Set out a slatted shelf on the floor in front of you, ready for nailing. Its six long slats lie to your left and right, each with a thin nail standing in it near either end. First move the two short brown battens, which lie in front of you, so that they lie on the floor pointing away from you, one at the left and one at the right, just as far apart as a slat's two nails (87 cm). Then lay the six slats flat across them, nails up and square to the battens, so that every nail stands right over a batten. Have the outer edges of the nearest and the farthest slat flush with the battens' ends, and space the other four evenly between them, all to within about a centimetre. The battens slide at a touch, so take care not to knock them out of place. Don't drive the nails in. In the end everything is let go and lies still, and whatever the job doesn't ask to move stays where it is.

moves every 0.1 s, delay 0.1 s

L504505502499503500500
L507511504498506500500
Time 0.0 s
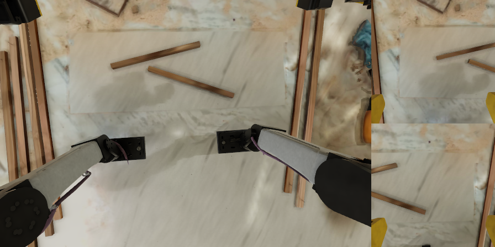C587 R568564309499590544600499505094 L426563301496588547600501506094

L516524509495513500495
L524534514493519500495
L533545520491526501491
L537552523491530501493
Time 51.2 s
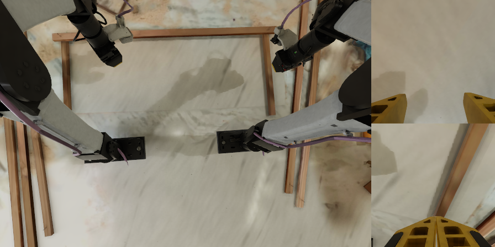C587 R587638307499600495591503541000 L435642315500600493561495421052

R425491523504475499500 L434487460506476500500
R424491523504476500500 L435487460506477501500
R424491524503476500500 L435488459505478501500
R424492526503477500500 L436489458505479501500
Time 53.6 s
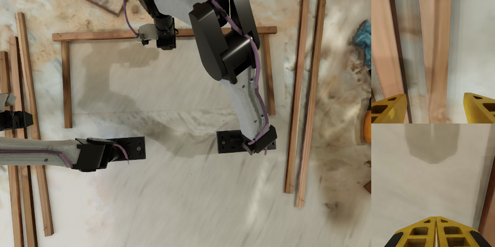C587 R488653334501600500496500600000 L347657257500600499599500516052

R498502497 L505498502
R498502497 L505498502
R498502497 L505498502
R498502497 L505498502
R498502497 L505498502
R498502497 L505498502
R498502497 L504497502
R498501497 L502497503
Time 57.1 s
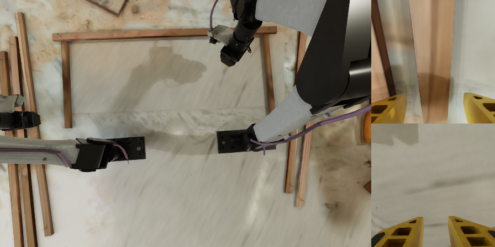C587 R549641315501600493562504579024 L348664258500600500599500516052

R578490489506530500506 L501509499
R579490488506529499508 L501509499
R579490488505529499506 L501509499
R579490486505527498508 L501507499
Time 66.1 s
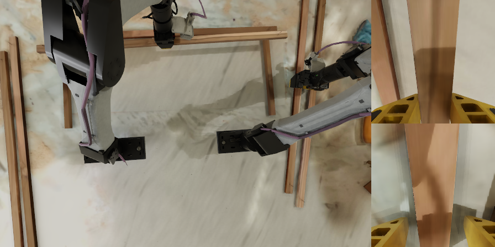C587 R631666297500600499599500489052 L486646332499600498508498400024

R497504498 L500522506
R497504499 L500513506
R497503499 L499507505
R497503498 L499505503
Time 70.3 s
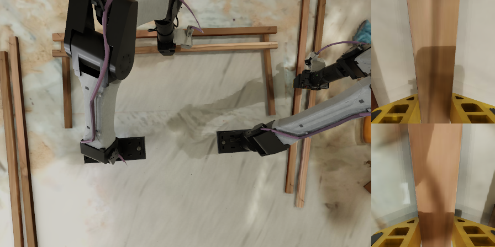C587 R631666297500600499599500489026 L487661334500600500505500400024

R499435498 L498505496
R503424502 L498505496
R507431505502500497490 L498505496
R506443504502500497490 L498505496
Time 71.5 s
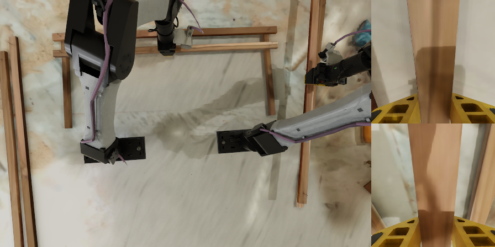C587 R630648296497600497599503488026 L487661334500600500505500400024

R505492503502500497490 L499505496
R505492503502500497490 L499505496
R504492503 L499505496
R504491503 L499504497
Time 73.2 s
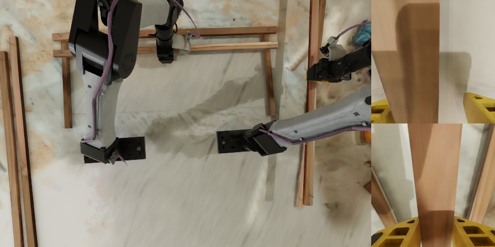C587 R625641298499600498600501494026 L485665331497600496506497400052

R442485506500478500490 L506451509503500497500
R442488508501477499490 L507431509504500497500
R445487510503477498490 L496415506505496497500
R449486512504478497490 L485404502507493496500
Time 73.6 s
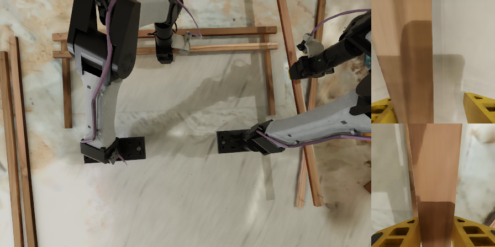C587 R605639299497600494599504516026 L484661329495600493506493400052

R451486514505478497490 L461421488507486496500
R450487514505478497490 L439446474505480497500
R448488513505478498490 L427470464502477498500
R447489513505479498490 L429480469505476498500
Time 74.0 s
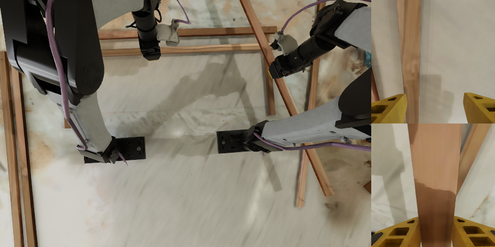C587 R587638302498600494592504539026 L470643322496600494520495402052

R447489513505480499490 L434479476508477497500
R447490513505481499490 L436477479511478497500
R447490513505482499490 L435476481512478498500
R446490512505482500490 L434479478512478499500
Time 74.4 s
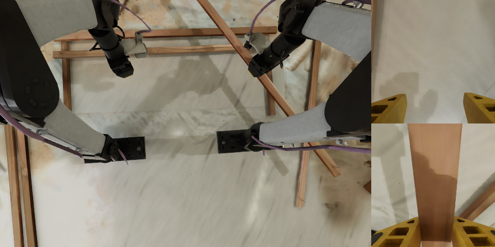C587 R568638305500600494579504562026 L445643306498599489545491411052

R445490512505482500490 L434481476511479499500
R445489513505482501490 L433482473510480500500
R444489516505482501490 L432483472510481501500
R444491517504482501490 L431483470509482501500
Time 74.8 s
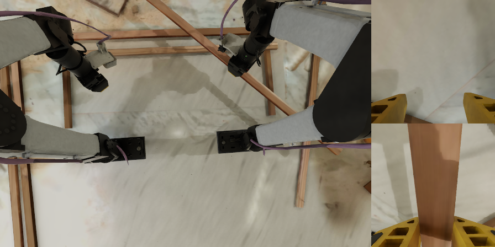C587 R550637306501600496562502578026 L423642292501600491569493428052

R443492515503482501490 L431484468509483502500
R443493513502482501490 L430484467508484503500
R443491512502482501490 L431485465508485503500
R443491511502482501490 L430485464507485504500
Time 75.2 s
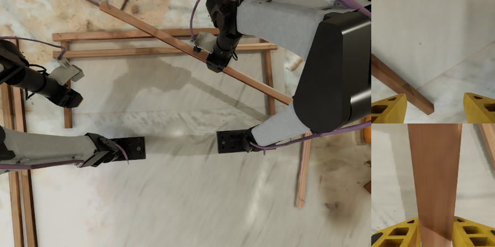C587 R531637310502600498543501590026 L401642277504600493586493449052

R443491510501481501490 L427485464507485504500
R443491509501480501490 L426486464506484504500
R443492508500479501490 L427486461505484504500
R443491507500478501490 L429486458504484504500
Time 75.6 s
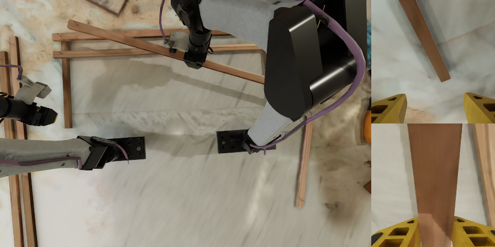C587 R511638313501600499525501597026 L379642261504600496596495471052

R448496506500480501490 L430486455503483503500
R453501505500481501490 L431486453503482503500
R463510502500484500490 L433487452503482503500
R469517502500486500490 L436487451502482502500
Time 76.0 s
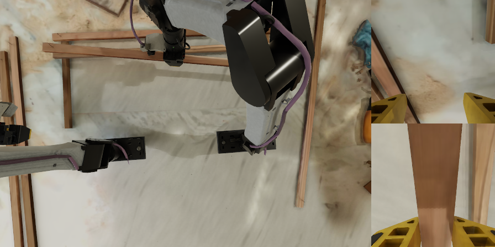C587 R495640315501600499505500600026 L356642245503600498600497494052

R480519502500490501490 L450502462502486502500
R486519504501493502490 L463517473502489501500
R490514507503496503490 L482527488502494501500
R491512507503497503490 L486528497502497503500
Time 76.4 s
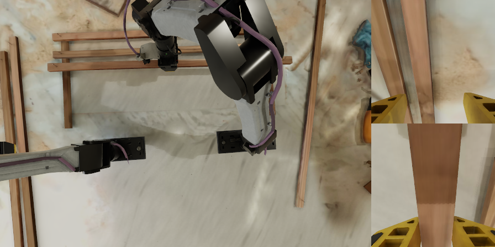C587 R490649314504600497497503600026 L342649231505600498599495510052

R492510505503498503490 L485516502502499506500
R494509503502498502490 L484507503502499507500
R496505502501498502490 L484499503502499506500
R495500502501498502490 L486493503502499506500
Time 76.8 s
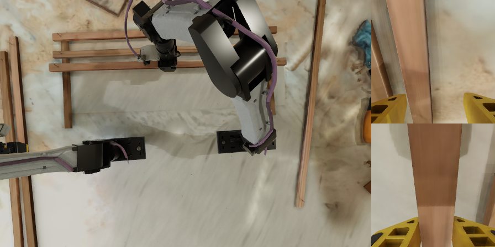C587 R489653315503600498497502600026 L342658230506600498599494511052

R496497502501498502490 L488490503502499505500
R496496501501498502490 L488488504502500505500
R496496501 L489488504502500504500
R497496501 L490488504502500504500
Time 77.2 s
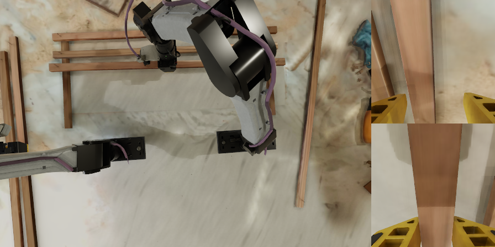C587 R489654316502600499497501600026 L341659230505600498599495511052

R496496501 L490488503502499504500
R497496501 L490488503502499504500
R497496500 L490488503502499504500
R497496500 L490488503502500504500
R497495500 L490488504502500504500
R496495501 L490489503502500504500
R496495501 L490488503502500504500
R496495501 L490489503502500504500
R496499501501497501490 L490494504502500504500
R496502501501496501490 L489499504502500504500
R496506501501496501490 L489504504503500504500
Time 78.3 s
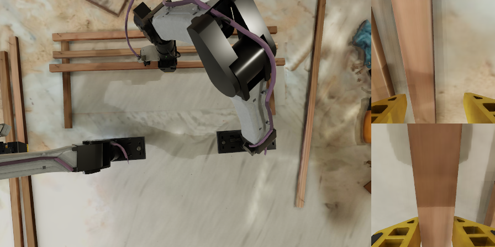C587 R489654316502600499496501600026 L341660230505600498599496512052

R496510501500496501490 L491509504503500503500
R496512500500496501490 L492511504503500503500
R496512500500496501490 L492510505503500503500
R496509500501497501490 L492508504503500503500
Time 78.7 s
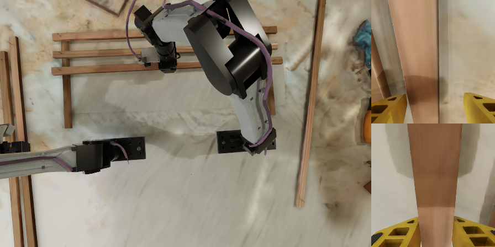C587 R489658316502600499494502600026 L340664230504600498599496512052

R496508500501497501490 L492507504503500503500
R496507500 L492503504503500503500
R497508500 L493501505503500503500
R498506499 L493501505503500503500
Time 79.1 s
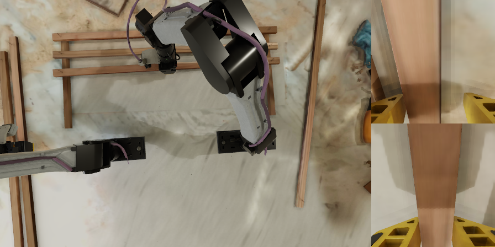C587 R488660316501600499493501600026 L340666230504600498599496512052

R499505498 L493501505503500503500
R499505499500499500490 L492501505503500503500
R500504499500501500490 L493501505503500503500
R500504499 L493501505502500503500
R500504499 L494501504503500503500
R500504499 L494501504503500502500
R500504499 L494501504503500502500
R500504499 L494501505503500502500
R501504498 L494501505502500502500
R501504498 L494501504502500503500
R501504498 L494501504503500503500
R501504498 L494501503503500502500
R501504498 L494501504503500502500
R501504498 L494501504502500502500
R501504498 L494501505502500503500
R501504498 L494501504503500503500
R501504498 L494501503503500502500
R501504498499500500527 L494501503503500502460
R501504498499500500527 L494501505502500502460
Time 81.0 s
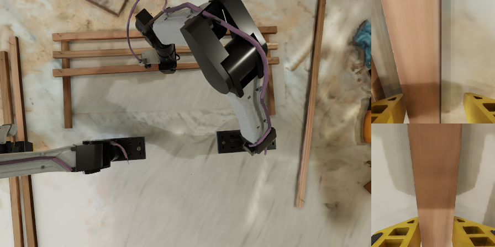C587 R488661316501600500493501600027 L340666230503600499599497512043

R501504498499500500524 L498500505502500501466
L500500504502500500473
R498497501 L500500503502500500473
R498496501 L500500503502500500473
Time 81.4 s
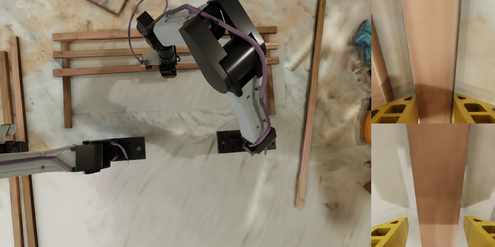C587 R488663316501600499493501600052 L338666230501600499599499512027

R499496500 L500500503
R499489500 L500493503
R499481500 L500486503
R499462500 L500469503
R499443501 L500452503
R508425502501504501500 L500435503
R517414505503508503500 L494419502502500503490
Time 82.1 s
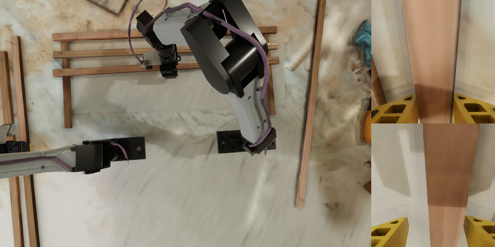C587 R490658315503600497493503600052 L341665231506600499599494512027

R545431500502516502500 L486420501501500506490
R570456495500522500500 L486430501501500506490
R588479488498527499500 L492456501501500504490
R586488489499528499500 L498477501
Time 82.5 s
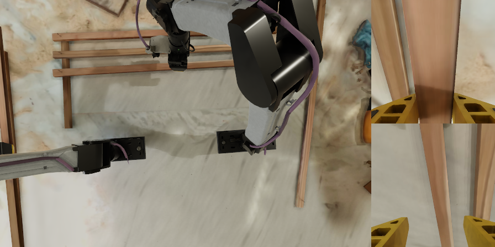C587 R504641314502600499509501600052 L339650231504600500599496512027

R578486493503527501500 L498486501
R573483499506526503500 L497489502501500503490
R574483499507526503500 L496489502501500504490
R576485498506526502500 L495487501501500504490
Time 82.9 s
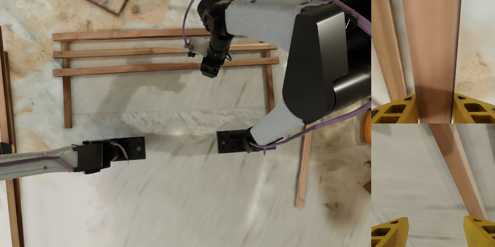C587 R533641309503600494540504591052 L340651231505600500599495512027

R575487495505525501500 L493485501500500504490
R575488493505524501500 L492484501500500504490
R576489490504523500500 L492484501500500504490
R577489489504522500500 L492483500500500504490
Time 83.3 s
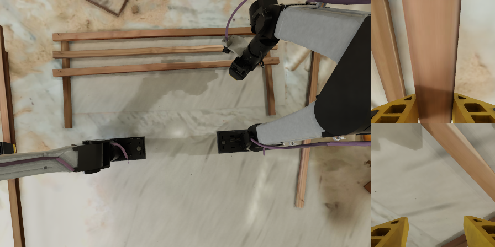C587 R559640305501600495569503573052 L340651231505600500599495512027

R578489488504521499500 L492483500500500504490
R578490486504520499500 L493484500500500504490
R578490484503520498500 L492483500500500504490
R578489484503520498500 L493484500500500504490
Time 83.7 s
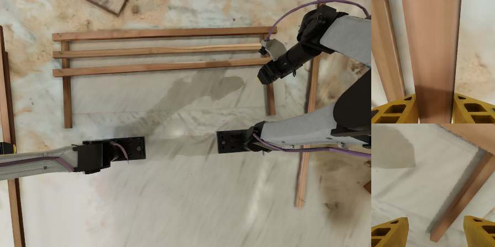C587 R586640298499600496588503547052 L340651231505600500599495512027

R580490486503520498500 L493483501500500504490
R581491483502520498500 L493484500500500504490
R580491479501520499500 L493484500500500504490
R578491477500520500500 L493483500500500504490
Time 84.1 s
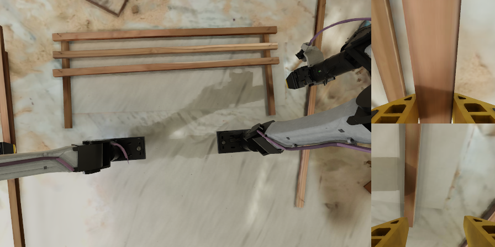C587 R613640292500600499598501520052 L340651231505600500599495512027

R576493476499521500500 L493484500500500504490
R573495474499521500500 L494483500500500503490
R554511479499516501500 L494483500500500503490
R536525483499512501500 L494484501500500503490
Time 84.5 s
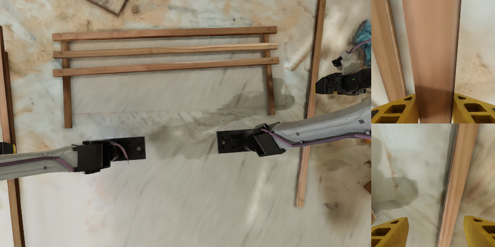C587 R639641285501600500600499494052 L340651231505600500599495512027

R515533491499506502500 L494483500500500504490
R509533499 L494483500500500503490
R509522502 L494483500500500503490
R508515502501501497500 L494483500500500503490
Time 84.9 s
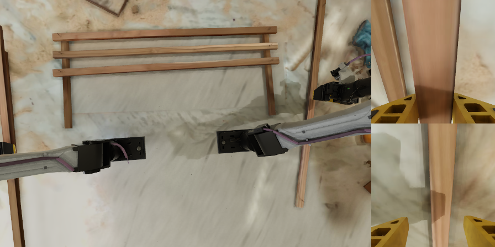C587 R644653281497600498599503487052 L340651231505600500599495512027

R506506501501500497500 L494483500500500503490
R505500501 L494483500500500504490
R504497500 L494484500500500504490
R504496500 L493484500500500504490
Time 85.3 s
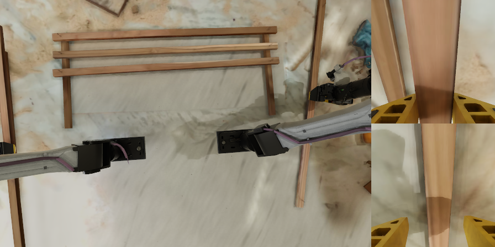C587 R645657281499600499599501486052 L340651231505600500599495512027

R503496499 L493484500500500504490
R502496499 L493484500500500504490
R502496499 L493484500500500504490
R502496500 L493484501500500504490
R502496500 L493484500500500504490
R502496499 L493486500500500503490
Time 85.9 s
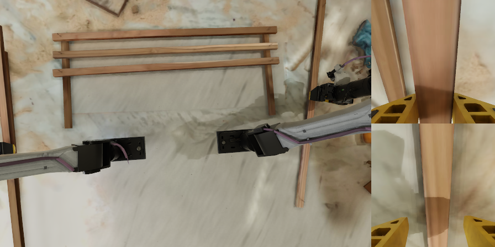C587 R645657281499600499599501486052 L340650231505600500599495512027

R502496499 L494489500
R502496499 L496492500
R502496500 L497493500
R502496500 L497494500
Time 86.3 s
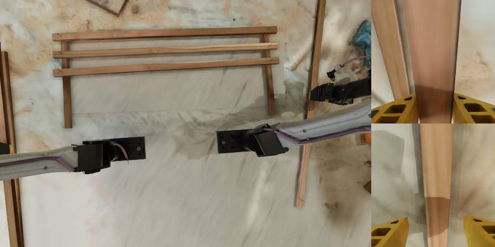C587 R645657281499600499599501486052 L339649231504600500599496512027

R502496500 L497494500
R502496499 L497494500
R502496499 L497494500
R502496500 L497494500
R501496500 L497494500
R502496500 L497494500
R502496500 L497494500
R502496500 L497494501
R502496500 L497495500
R502496500 L497496500
R502496500 L498497500
